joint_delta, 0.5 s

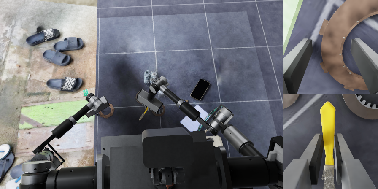R joints 136 -101 -139 -43 35 82 77, 419 9 62, -7 11 -99, -61 -79 -5, 10. L joints -101 -72 140 -84 -20 78 -73, 428 319 12, -1 0 -100, 47 -88 0, 35. Camera -6 54 1491, 34 -1 -94, -6 -100 -1

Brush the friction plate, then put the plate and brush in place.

R498500499501501500497490 L500500500500501499500465
